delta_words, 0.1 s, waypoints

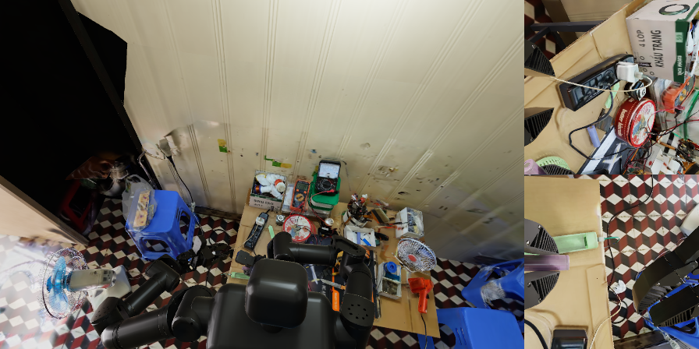R -33 1353 353, -41 90 15, 27 -4 96, 18. L -135 1337 438, 75 51 43, 59 -22 -78, 33. Camera 1435, 2 84 55, 100 -3 0

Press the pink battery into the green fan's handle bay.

R left 9 down 1 near 1 ccw 2 tipleft 1 close 18 L right 2 up 3 away 5 tipnear 1 ccw 2 tipleft 1 close 1
